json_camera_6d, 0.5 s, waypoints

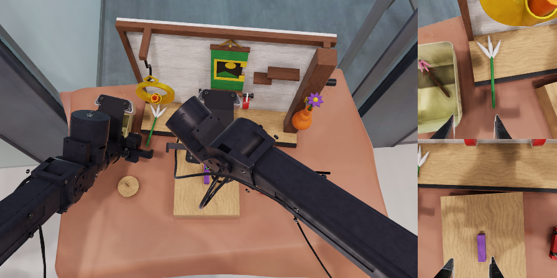R 8 16 673, -6 -5 100, 99 8 6, 28. L -178 -8 754, 16 -30 94, 97 24 -9, 30. Camera 813, -1 -37 -93
{"right": {"position": [0.008, 0.016, 0.673], "rotation": [0.088, -0.995, -0.044, 0.994, 0.085, 0.065], "gripper": 0.028}, "left": {"position": [-0.178, -0.008, 0.754], "rotation": [0.194, -0.926, -0.324, 0.967, 0.236, -0.095], "gripper": 0.030}}

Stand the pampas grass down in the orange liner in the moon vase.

{"right": {"position": [0.014, -0.006, 0.657], "rotation": [0.098, -0.995, 0.013, 0.992, 0.099, 0.075], "gripper": 0.029}, "left": {"position": [-0.160, 0.021, 0.811], "rotation": [0.171, -0.898, -0.406, 0.970, 0.226, -0.090], "gripper": 0.022}}
